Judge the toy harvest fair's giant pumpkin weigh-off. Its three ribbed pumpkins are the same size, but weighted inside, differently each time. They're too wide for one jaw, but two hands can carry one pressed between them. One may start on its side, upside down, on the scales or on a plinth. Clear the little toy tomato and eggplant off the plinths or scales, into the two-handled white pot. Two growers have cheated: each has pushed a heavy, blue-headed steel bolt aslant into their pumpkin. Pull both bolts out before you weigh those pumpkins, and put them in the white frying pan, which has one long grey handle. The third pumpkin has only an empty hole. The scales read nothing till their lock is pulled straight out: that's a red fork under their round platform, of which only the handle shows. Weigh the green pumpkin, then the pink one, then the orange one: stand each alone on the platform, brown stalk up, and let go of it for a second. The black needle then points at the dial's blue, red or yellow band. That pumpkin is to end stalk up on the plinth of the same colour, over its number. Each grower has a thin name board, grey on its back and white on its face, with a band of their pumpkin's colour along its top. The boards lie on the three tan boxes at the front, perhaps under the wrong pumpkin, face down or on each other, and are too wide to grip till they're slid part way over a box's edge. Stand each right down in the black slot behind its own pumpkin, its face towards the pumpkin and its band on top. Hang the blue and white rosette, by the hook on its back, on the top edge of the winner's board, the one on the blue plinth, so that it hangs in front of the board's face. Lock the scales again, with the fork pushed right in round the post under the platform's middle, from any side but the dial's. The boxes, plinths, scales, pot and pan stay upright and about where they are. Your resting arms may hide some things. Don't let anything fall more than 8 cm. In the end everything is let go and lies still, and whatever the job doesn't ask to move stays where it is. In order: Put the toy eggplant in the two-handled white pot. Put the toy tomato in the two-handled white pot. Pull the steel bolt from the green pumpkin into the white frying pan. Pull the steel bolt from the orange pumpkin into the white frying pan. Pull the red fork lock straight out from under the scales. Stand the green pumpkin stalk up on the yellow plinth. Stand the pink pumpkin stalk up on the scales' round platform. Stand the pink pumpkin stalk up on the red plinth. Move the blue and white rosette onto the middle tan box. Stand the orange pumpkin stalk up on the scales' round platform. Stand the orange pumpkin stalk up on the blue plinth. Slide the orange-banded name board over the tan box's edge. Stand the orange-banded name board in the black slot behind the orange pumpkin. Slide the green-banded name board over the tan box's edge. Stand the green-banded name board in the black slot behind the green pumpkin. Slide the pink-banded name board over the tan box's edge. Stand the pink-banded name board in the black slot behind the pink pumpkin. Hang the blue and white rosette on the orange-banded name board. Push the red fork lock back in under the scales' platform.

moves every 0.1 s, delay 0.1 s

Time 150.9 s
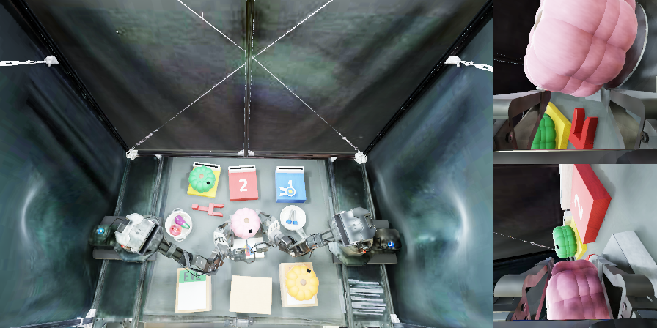C564 R512786327433525570510596475053 L487786315542540582488413548051

R480483476501491507500 L510497500501503497500
R480483476501491507500 L510497500501503497500
R480482476501491507500 L510498500501503498500
R480482475501491507500 L510497501501503497500
R480482475501491507500 L510497501501503497500
R480483475501491507500 L510497501502503498500
R480482476501491507500 L509497501502503498500
R480482476501491507500 L510497501502503498500
R480482476501491507500 L510497501501503497500
R480482475501491507500 L509496501502503497500
R480482475501491507500 L509497501502503498500
R480482475501491507500 L509496501502503498500
R480482476501491507500 L510497501502503498500
R481482476501491507500 L510497501501503497500
R480482476501491507500 L509497501502503498500
R480482475501491507500 L509496501502503498500
R483483479501491507500 L507498500502503498500
R486484483501491507500 L505498500502503497500
R490486488501491507500 L502500499502503498500
R495489493501492506500 L498502500502503498500
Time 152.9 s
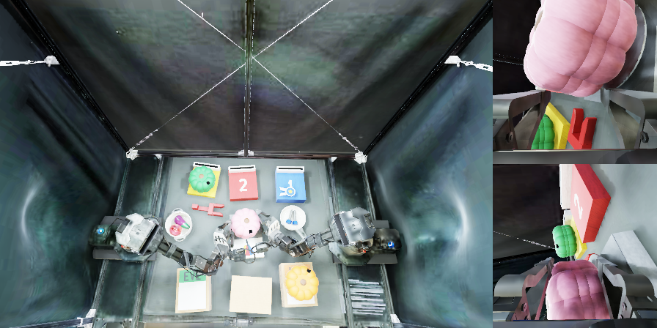C564 R512786327432525569509596475053 L487786315543540581487414549051

R500491499501494505500 L495503501502503499500
R504492505501496505500 L492504500
R510492509500498504500 L489502499
R514492512500500503500 L486500499
R514492514 L486498500
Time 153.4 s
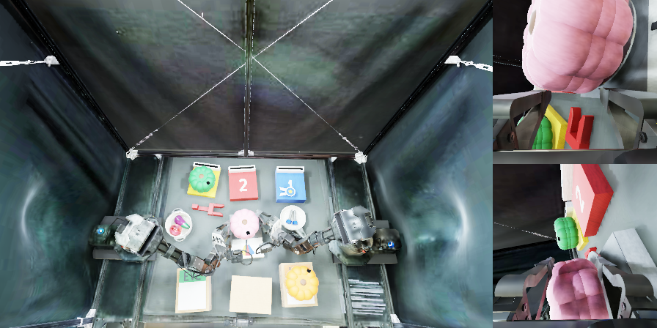C564 R513786326426522563508597476052 L485788314545539580489413549050

R511493510 L489497501
R509493508 L490496502
R509492507 L488496502
R511492508 L487496502
R511492508 L487495502
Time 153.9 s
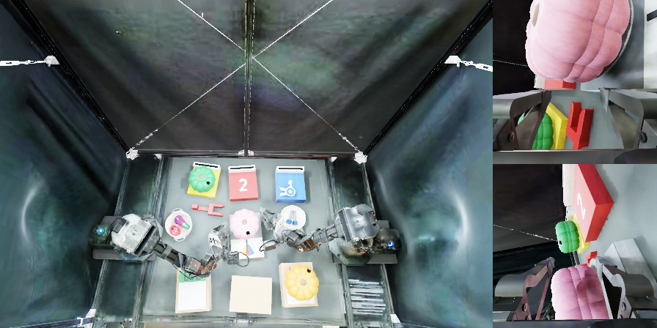C564 R517785328425522563508597476052 L482788313546539580489413549050

R511493508 L487496502
R509493507 L489496503
R506493506 L491497503
R505494505 L493498504
R504495505 L494498504
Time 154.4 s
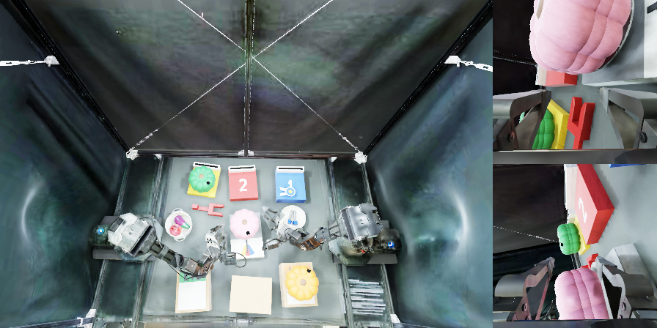C564 R519784329425522563508597476052 L480787312546539580489413549050

R504495505 L494498504
R503495505 L494498504
R503495505 L495499504
R503496505 L495498504
R503495505 L496498503
R503495505 L497499503
R503495505 L497499502
R503496505 L497499502
R503495505 L497499502
R503495505 L497499502
R503495505 L497499502
R503495505 L497499502
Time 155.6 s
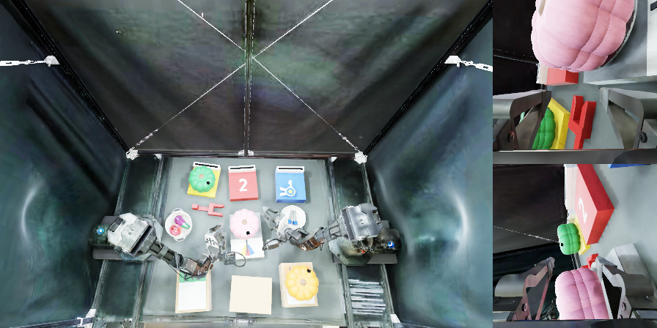C564 R519784329425522563508597476052 L479787313546538580489413548050

R503495505 L498499502
R503496504 L499499502
R502497503 L499499500
R502497503
R502497503
R502497503
R502497503
R502497503
R501498502
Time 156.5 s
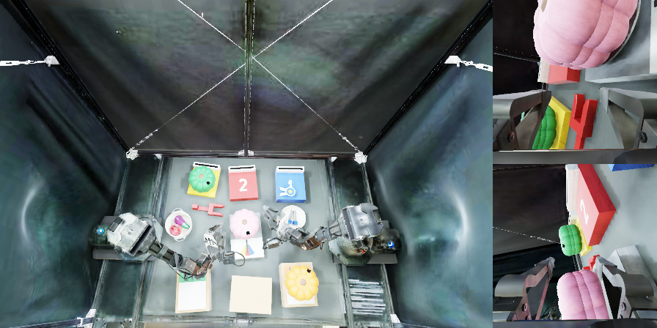C564 R520783330426521564507597476052 L478787313546538581488413548050

R501498501
hold
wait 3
R501500500500505496500 L501495501492502499514
R502499500500511492500 L502489502485505498500
R500498495496516488500 L502490505476508497500
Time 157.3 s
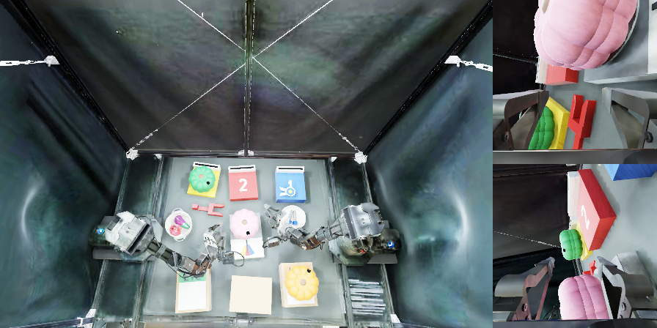C564 R521783332430522568508597477052 L478785312548541577488416552059

R499497491492519486500 L502494509470510497495
R499498489484520486504 L502502509467511497500
R499498489478520488500 L502508509466512497500
R499499487472518489506 L501511506470511497507
R498498487468516491500 L502511504474509497507
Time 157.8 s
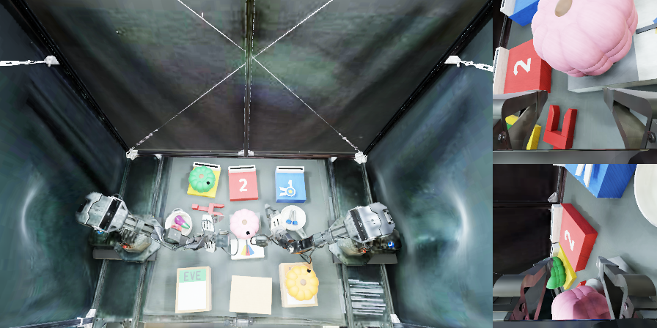C564 R524783330460549578521587456056 L479784315561566543495449586059

R497498488464514494505 L501509501484506499500
R496497488462512496500 L501506499492503500500
R494496487461508500500 L501503499
R493494487460507504500 L500503499
R491493487461505509500 L500503500
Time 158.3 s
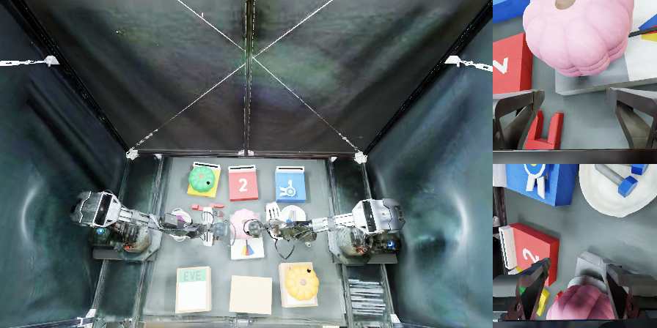C564 R526785326482587546519549415061 L480786316565571527500465594064

R490493487463504511500 L501503500
R488492487466504515500 L501503500
R488492488468504518500 L500503501
R490493489471505520500 L500503501
R492495491474507520500 L501502501
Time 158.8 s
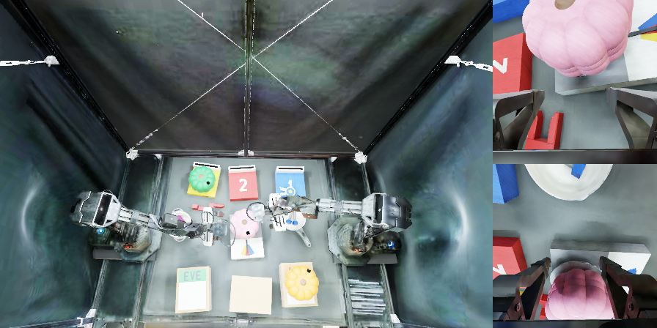C564 R525784320468595496511500401061 L479786316565571527500465594064

R491496492478509521500 L501502501
R491497492481510521500 L501502500
R490500493484512520500 L501502501
R490503495487513518500 L501502501
R489505497491512515500 L501502501
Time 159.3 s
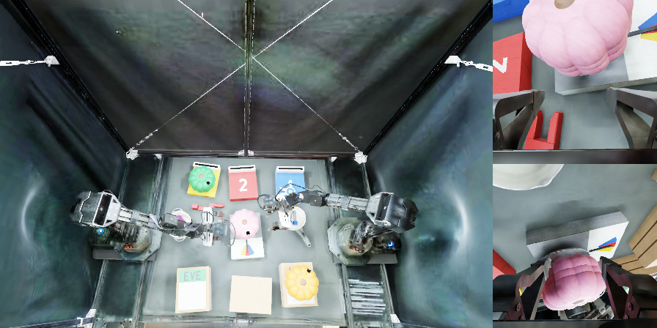C564 R523784315441576475504471404061 L479786316565572526500466594064

R489508499493511511500 L501502501
R492508500496507506500 L501502501
R495505501498504502500 L501502501
R497503502 L501502501
R498503501 L501502501
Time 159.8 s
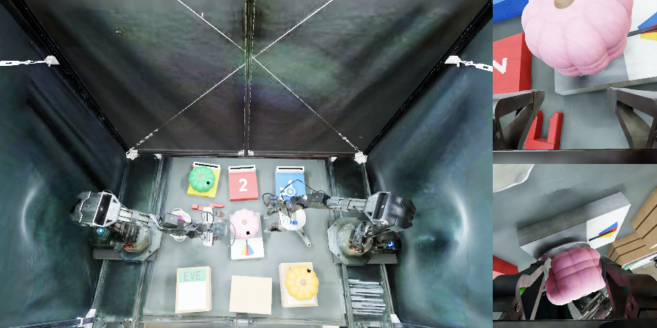C564 R521785315429566476497464407061 L479786316565572526500466594064

R498503501
R498503501
R499503501
R499503501
R499503501
R498503501
R498503501
R498502501
R498501501
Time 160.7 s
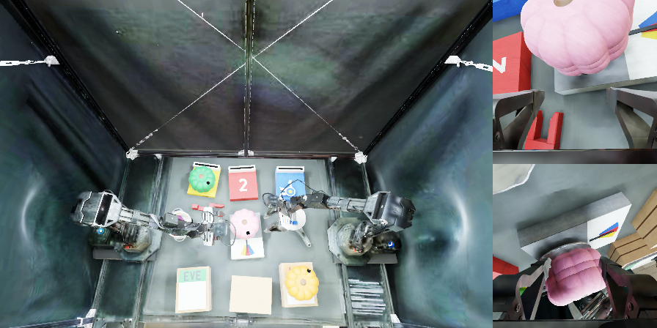C564 R521786315429566477497464407061 L480787316564572526500466594064

R498501501
hold
R498500501
R498500501
hold
hold
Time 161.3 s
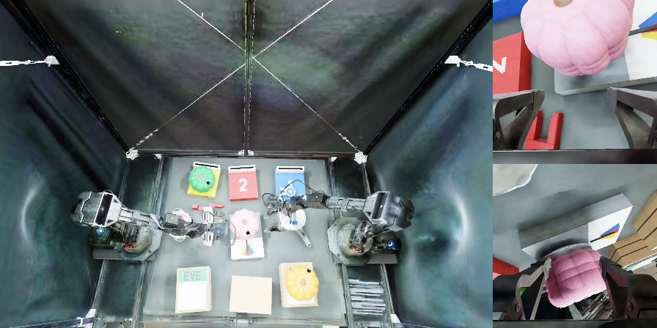C564 R521786315429567477497464407061 L480787316564572526500466594064

R498499500
R498499500
R498498499
R498498500
R499498499
R499498499
R494498499 L505500499
R487498499 L513500499
R483499498 L518500498
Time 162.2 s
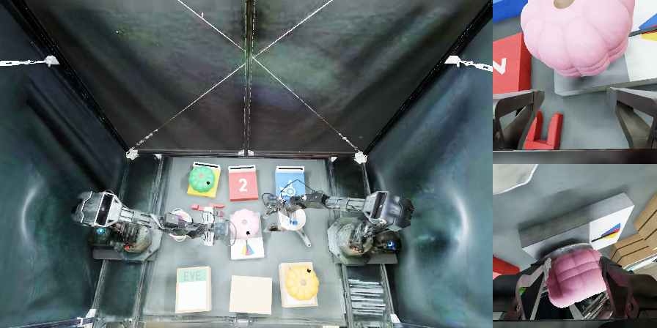C564 R520786315429567477497465406061 L481787316564572526500466594064

R482499497 L520500498
R485498498 L516500497
R488498498 L513499497
R490498500 L511499496
R491498500 L510499496
